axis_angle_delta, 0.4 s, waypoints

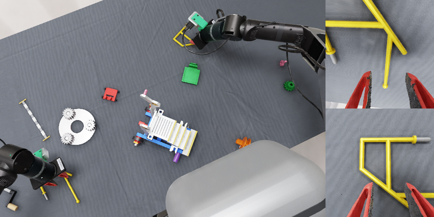R 603 -267 52, 50 19 -85, 39 -92 2, 36. L 335 400 58, -29 -2 -96, 13 -99 -2, 35. Camera 217 68 923, 21 -10 -97, -44 -90 0

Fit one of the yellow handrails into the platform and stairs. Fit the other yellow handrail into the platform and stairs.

right position: 2.0 0.5 -3.8; rotation: -0.58 0.79 0.19 0.7; gripper: 2.0
left position: -1.4 -0.1 -4.3; rotation: -0.15 -0.99 0.05 0.2; gripper: 3.4
